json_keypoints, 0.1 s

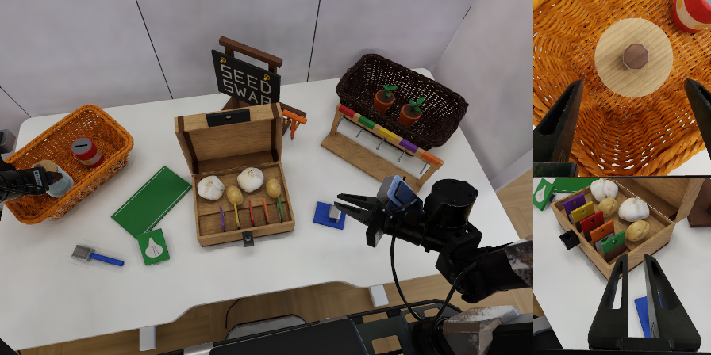R 262 -179 183, 62 72 -31, 76 -65 0, 16. L 468 440 104, 56 0 -83, 1 -100 0, 84. Camera 45 7 757, 46 -9 -89, -18 -98 0
{"right": {"points": [188.4, -265.9, 219.6, 249.0, -167.4, 182.9, 276.0, -190.5, 182.8]}, "left": {"points": [400.6, 439.6, 204.0, 468.2, 388.4, 104.6, 466.9, 491.8, 104.3]}}

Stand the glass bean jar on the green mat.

{"right": {"points": [188.5, -265.8, 219.6, 249.2, -167.4, 183.0, 275.8, -190.1, 182.9]}, "left": {"points": [410.2, 439.6, 191.9, 477.9, 388.4, 92.5, 476.8, 491.9, 92.3]}}
